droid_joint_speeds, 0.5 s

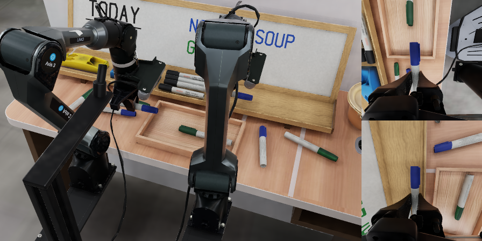R joints 7 97 -61 -2 50 101, 331 -90 76, 18 0 -98, -98 -3 -18, 16. L joints -11 66 -36 0 59 79, 176 124 88, 9 -1 -100, -99 -4 -9, 16. Camera -516 -281 765, 68 27 -68, 36 -93 0

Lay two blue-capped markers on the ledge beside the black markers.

[-0.08, 0.11, -0.10, 0.01, -0.14, -0.08, 1.00, -0.25, 0.07, -0.07, 0.06, -0.04, -0.28, 1.00]
